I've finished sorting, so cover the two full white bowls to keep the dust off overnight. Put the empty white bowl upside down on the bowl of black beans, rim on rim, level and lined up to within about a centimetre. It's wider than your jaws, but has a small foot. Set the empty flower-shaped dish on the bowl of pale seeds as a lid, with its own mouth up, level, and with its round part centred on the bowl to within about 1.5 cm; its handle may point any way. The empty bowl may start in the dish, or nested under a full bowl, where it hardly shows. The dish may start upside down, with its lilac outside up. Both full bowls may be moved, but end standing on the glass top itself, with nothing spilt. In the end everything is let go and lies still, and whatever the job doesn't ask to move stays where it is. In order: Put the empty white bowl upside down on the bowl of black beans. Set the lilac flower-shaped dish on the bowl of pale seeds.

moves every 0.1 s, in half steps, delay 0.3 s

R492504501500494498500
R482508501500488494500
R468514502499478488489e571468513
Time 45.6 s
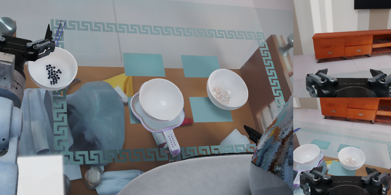C560 R620681346471559575593500536104e629640200 L480678391504524597600502495104e482675229

R458518503499470486489e588462522
R454524499497466484484
R452524499499466484489
R450522503499466484485
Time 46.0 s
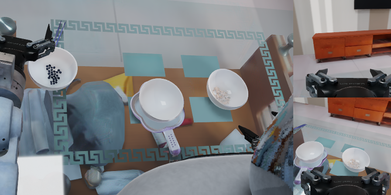C560 R614683347465561571587493549095e639637204 L480678391504524597600502495104e482675229

R452522503499466484490e578480559
R454520503499466482486e579478567
R456520503499466482490
R454518503499464484486
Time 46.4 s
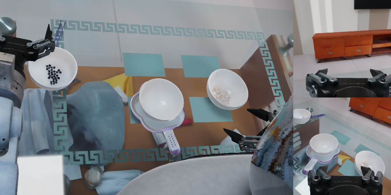C560 R604688347456567560571484569078e654634214 L480678391504524597600502495104e482675229

R454520503501464484490
R454520505501466482486
R454520503499466482490
R454520503499464484486
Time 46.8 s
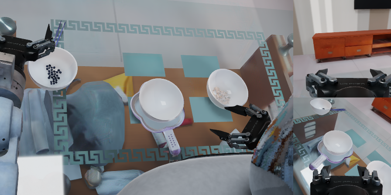C560 R596691348452572550551478583065e667630227 L480678391504524597600502495104e482675229

R456520505499464484490e544470619
R456520505499466482486e534472620
R462518507501470484490
R472512506501480490494
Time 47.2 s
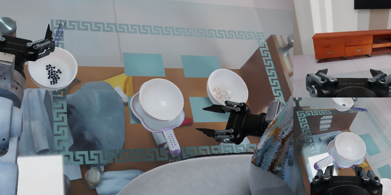C560 R585696348450579535522473594047e677627250 L480678391504524597600502495104e482675229

R478508505499484492490
R478508503499484492491
R480506507502486494494
R484506503500490496500
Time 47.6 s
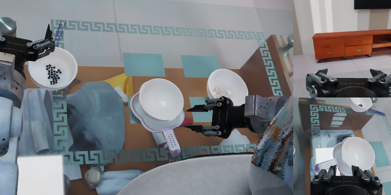C560 R579699348452584526503473596035e680626267 L480678391504524597600502495104e482675229

R486506503500492496500
R492504503
R492502503500496498500
R492504503500494496500
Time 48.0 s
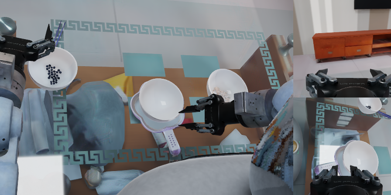C560 R575701348453586522494472596029e679629273 L480678391504524597600502495104e482675229

R488504503502492496500
R488504503500492498500
R492502503
R500500504
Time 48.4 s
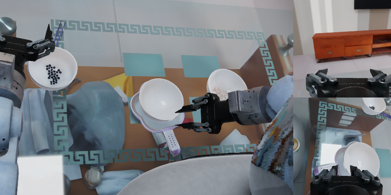C560 R574701349455587520489472595029e677631276 L480678391504524597600502495104e482675229

hold
hold
hold
R494512504
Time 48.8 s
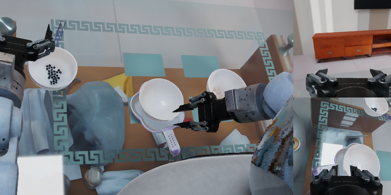C560 R573702349454587519487473595029e676633277 L480678391504524597600502495104e482675229

R488522507
R486528505
R488524505502502500500
R490520505
R490516503
R492514505e486524499
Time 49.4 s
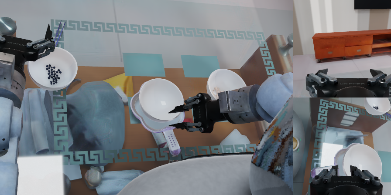C560 R571706350455587520488472595029e674636278 L480678391504524597600502495104e482675229

R492512505e486524497
R494510502
R496512500
R494512500
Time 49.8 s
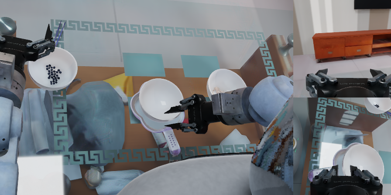C560 R569709351455587520488472595029e672639278 L480678391504524597600502495104e482675229

R494508500
R496502502500500500471
R498500502500500500471e494510498
R500500500500500500482e494510496
